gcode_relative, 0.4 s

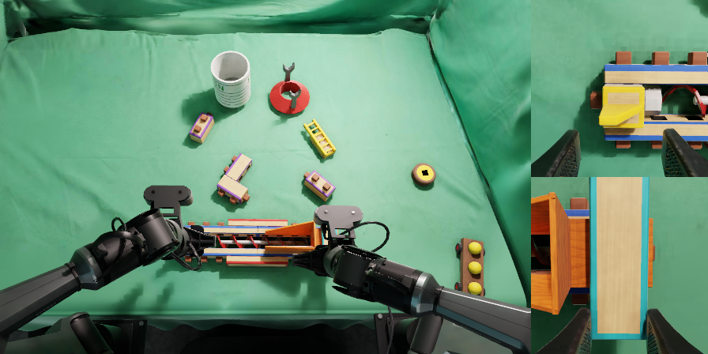R 149 -140 86, 27 -1 -96, -4 -100 0, 30. L 184 148 97, 26 0 -97, -1 -100 0, 47. Camera 0 0 851, 38 -2 -92, -2 -100 1

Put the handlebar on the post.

T1 G91 G1 X3.3 Y5.4 Z7.9 A1.4 B-1.0 C0.3 S47.8
T2 G91 G1 X0.0 Y0.0 Z0.0 A0.0 B0.0 C0.0 S47.5
